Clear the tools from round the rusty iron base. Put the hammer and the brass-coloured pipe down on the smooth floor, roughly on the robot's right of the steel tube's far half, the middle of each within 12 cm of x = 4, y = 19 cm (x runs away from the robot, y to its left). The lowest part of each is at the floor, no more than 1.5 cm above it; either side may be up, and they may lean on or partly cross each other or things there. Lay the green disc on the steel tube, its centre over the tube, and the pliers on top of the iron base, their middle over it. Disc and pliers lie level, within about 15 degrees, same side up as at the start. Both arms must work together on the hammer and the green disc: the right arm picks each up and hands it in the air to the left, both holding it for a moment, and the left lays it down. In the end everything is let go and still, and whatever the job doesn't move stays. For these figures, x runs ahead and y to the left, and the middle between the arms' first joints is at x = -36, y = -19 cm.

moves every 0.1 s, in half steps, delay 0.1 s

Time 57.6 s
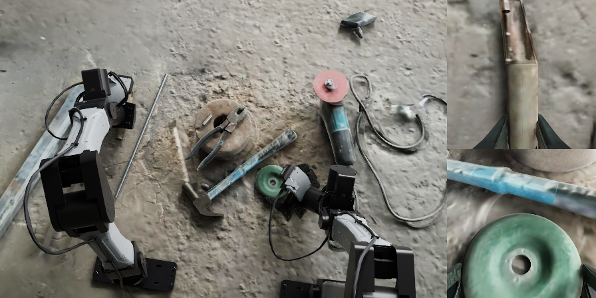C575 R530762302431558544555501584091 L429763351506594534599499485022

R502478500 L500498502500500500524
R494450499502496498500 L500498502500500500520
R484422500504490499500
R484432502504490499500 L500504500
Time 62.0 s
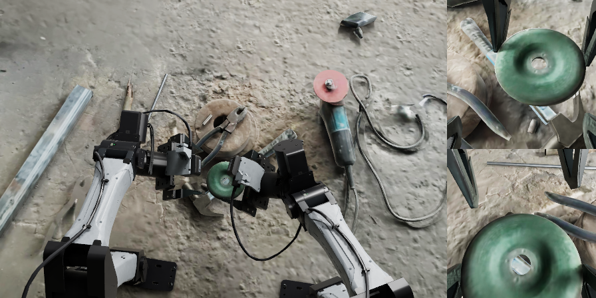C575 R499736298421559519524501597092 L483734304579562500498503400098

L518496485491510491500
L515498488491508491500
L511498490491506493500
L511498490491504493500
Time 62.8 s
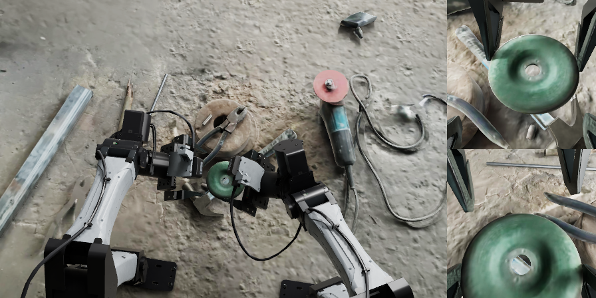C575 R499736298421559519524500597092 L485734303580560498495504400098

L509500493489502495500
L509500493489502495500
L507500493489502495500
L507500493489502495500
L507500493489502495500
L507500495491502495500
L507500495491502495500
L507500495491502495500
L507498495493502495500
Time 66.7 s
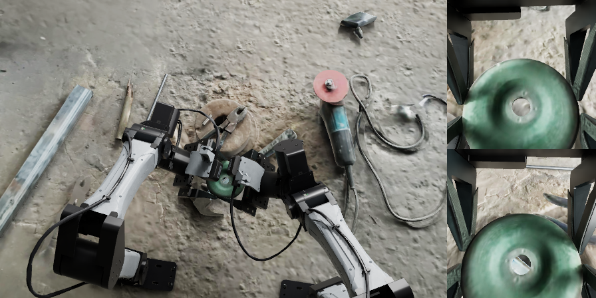C575 R499735299421558520524500597092 L495736300578559479474499403089

L504502501500500498490
L504502501500500498495
L504502501500500498495
L504502501500500498495
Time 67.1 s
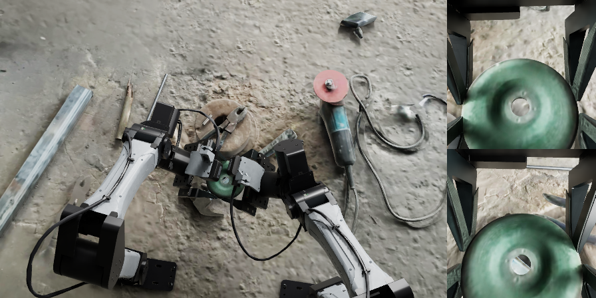C575 R499735299421558520524500597092 L495736300578559479474499403089

L504502501500500498505
L504502501
L504502501
L504502501
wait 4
R498500498500500500514
R498498498500500500507
R498498498500500502505
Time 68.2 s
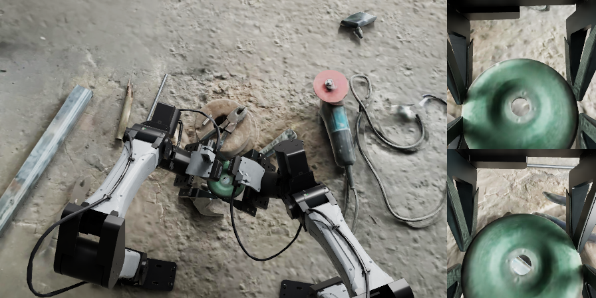C575 R499736299422559520524500597098 L495737301578559479474500403089

hold
R506496497 L488494500
R514494496 L476492503498498498500
R531488492 L452488506498490498500
R547486488500502500500 L429486512498482500500
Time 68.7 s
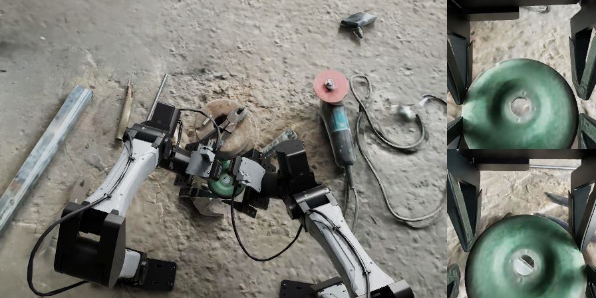C575 R500735298420558519523500597098 L494736301580557479475499403089

R557488486497510496500 L409490514499472504500
R555492487497516494500 L404490503499468504500
R541500490497514494500 L427490486497476504500
R532504500497526492500 L427492480495474505500
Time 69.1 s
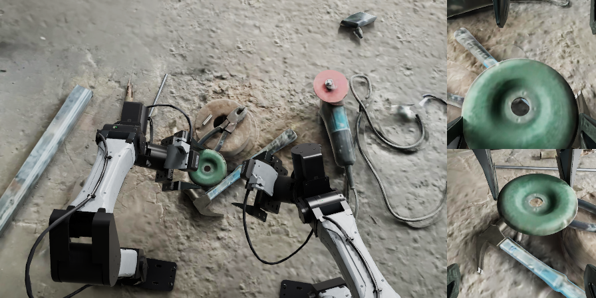C575 R506731295421557523528500596098 L480735307582557496494502400089

R523510507497536490500 L423496482493468505500
R522510513499536490500 L435498481493474505500
R514508526501544490500 L431498483493470505500
R509510535501552490500 L427498484492468503500
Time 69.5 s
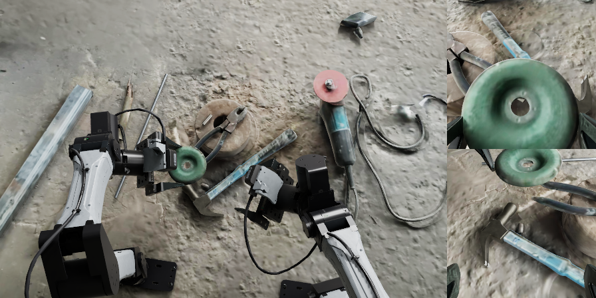C575 R508732293425559530538502592098 L470734308582557510510503401089

R509510535501546492500 L439500480490472503500
R512506541503552492495 L433500483490470503500
R512504547505560491495 L431498481490468503500
R512502541505550493494 L443500479490474503500
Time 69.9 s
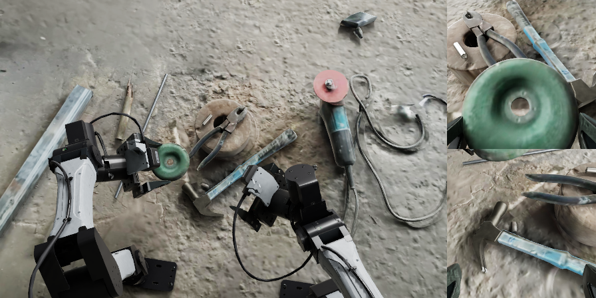C575 R506734293433562539553504585094 L459735310579557525529503404089

R514500545505556493492 L437500480490470501500
R515498548507562495493 L435502481490468501500
R512498541507554495500 L447502479490472501500
R516498544507558495494 L441502482492468501500
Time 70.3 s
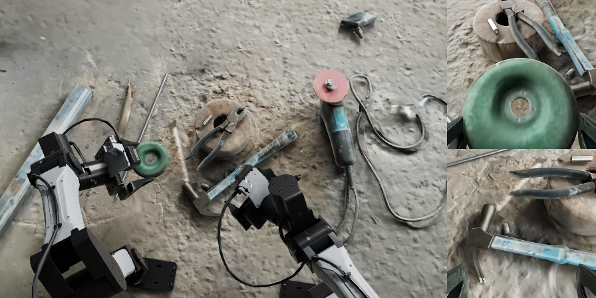C575 R504736294442565549567503574086 L447735311572557540547502412089

R519496548507564495495 L435502485492466501500
R516494544508554497500 L446502485492472501500
R516496546508558497494 L438502488490466499500
R515490550508564499495 L434502491490464497500
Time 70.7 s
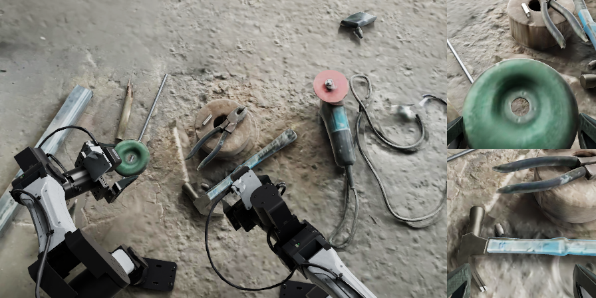C575 R504739295454568557580503560078 L437735311565557551560504420089

R510484545510554501500 L446502489490470497500
R509476549512558500494 L438502492492466497500
R511474549512564502495 L433504495492462497500
R508474545512554500500 L445504493492468497500
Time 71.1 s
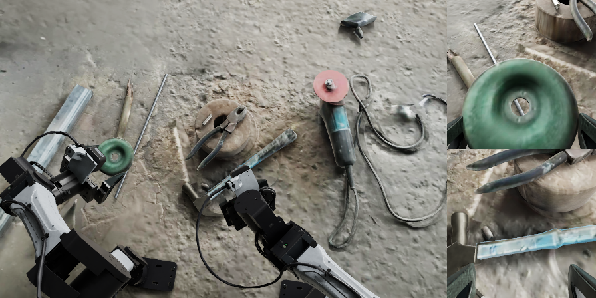C575 R502740296467570563590503544071 L427735312555557562573503432089

R514482541510558501493 L435506495491464495500
R518484540508562499495 L431506497491464495500
R515484536508554499500 L437508494491468495500
R515484534510554499494 L429508497491470495500
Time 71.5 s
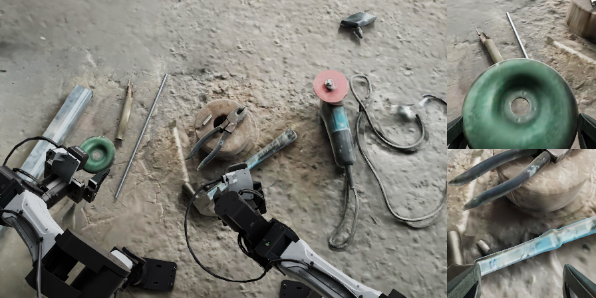C575 R500741298480572567597504526065 L416736312544556570584502446089

R520486532510556499495 L423506498492474497500
R516488530510554497500 L417504501492476497500
R516488530510552497493 L409500502494482501500
R518488528510552497495 L407502500494486501500
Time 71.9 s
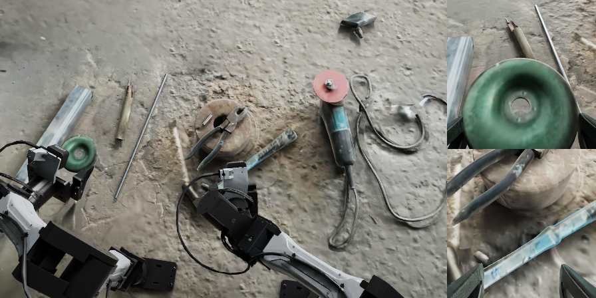C575 R499742299492573567600504507057 L405737314537556574590500456089

R518490526510552497500 L405504499494490501500
R519488524511542494500 L435504495494494501500
R519488524511542494495 L440506492494498501500
R519488524509544495495 L440510492494500499500
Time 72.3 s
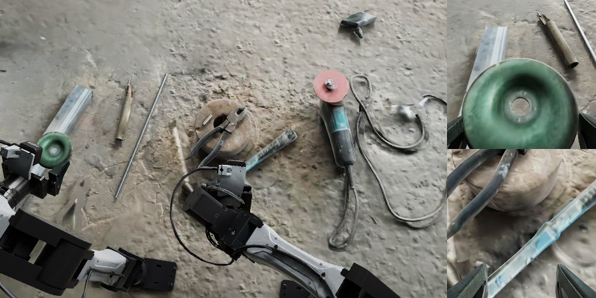C575 R499744300502575566599505490053 L391738316533556576592500460089

R513490524509546495500 L424514492494500499500
R513494522509554495500 L424530492494500499500
R517498520507560493500 L434542489494500499500
R521494519509548491500 L464532487494502497500
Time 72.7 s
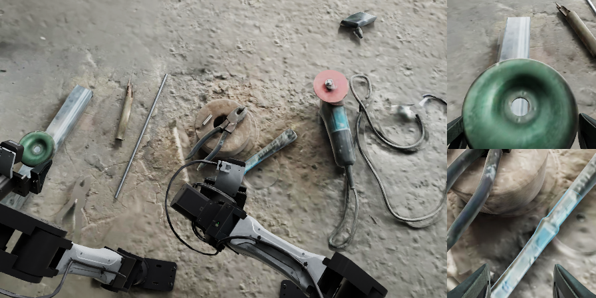C575 R497745301514578561595507470050 L378743317532557576592501461089

R524494517509548493500 L480540485494502497500
R526496515509550491500 L490542485
R522494517511542490500 L492534485
R521500517509546491500 L494536485
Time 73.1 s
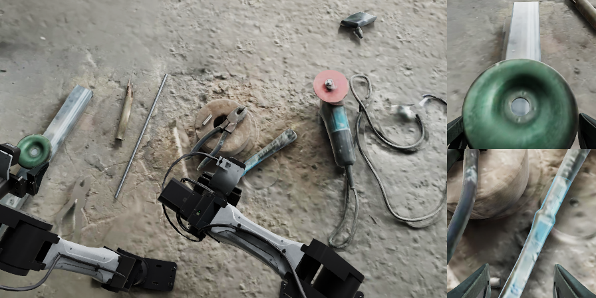C575 R496746302524580555587508451050 L375749317533557575592500460089

R526500515507550491500 L498534484
R521506517507554491500 L500532484
R522514515505552491500 L504530481494498497500
R529512508505540489500 L506522481494498497500
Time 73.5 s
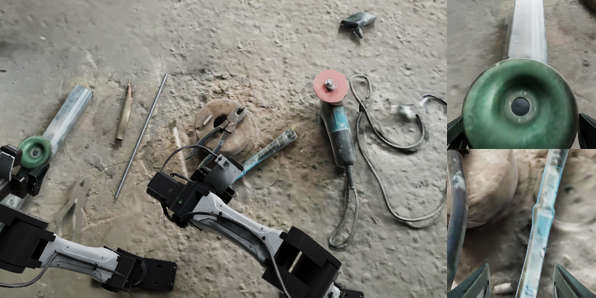C575 R494748303533581548574509434050 L374753318532557576591502460089

R531512508505530489500 L506514481494498497500
R532508510507522489500 L504510481493498495500
R526510515507518489500 L504508481493498495500
R524510517506516487500 L506508481493498495500
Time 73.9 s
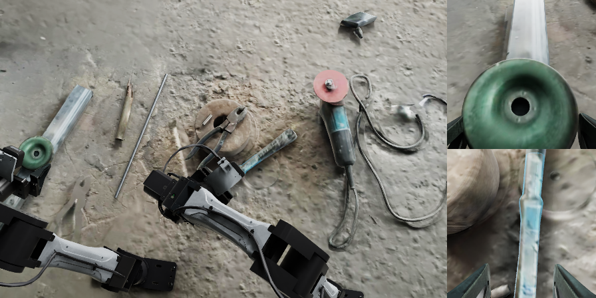C575 R495751301537582543566509426050 L374753318532557576591503460089

R523512519506512487500 L506508481493498495500
R523512519506510487500 L506508481491498493500
R523508521506506487500 L508508481491498493500
R523504521508506487500 L508508481491498493500
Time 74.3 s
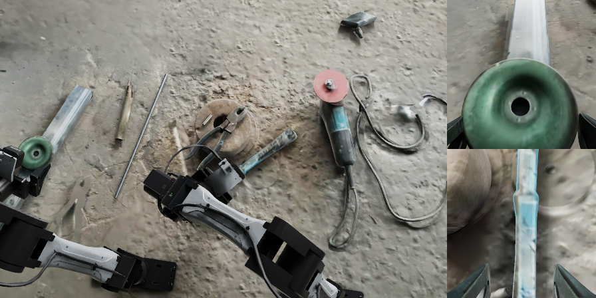C575 R495753301538583540563508423050 L374754318532557576591503460089

R523500521508504487500 L508506481491498493500
R521500521508504487500 L508508481491500493500
R521500521508504487500 L508508481491500493500
R521500521508504487500 L508508481491498493500
R521500521508504485500 L508506481491498493500
R521500521508504485500 L508506481491498493500
R521500521508502485500 L508508481491498493500
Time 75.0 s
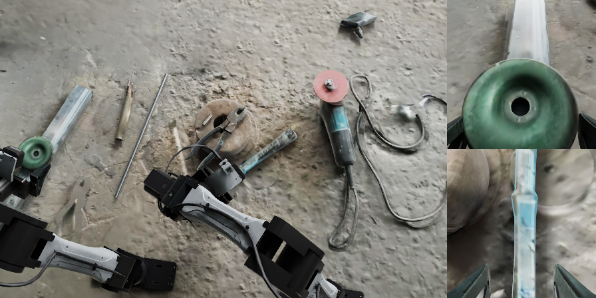C575 R495754301539583540563508422050 L374754318532557576591503460089

R521496521508502487500 L508508481491498493500
R521496521508502487500 L508508481491500493500
R521496521508502487500 L508508481491498493500
R521496521508502487500 L508506481491498493500
R521496521508502487500 L508508481491498493500
R521496521508502487500 L508508481491498493500
R519496520508502487500 L508506481491498493500
R517494518509500489500 L508508481491500493500
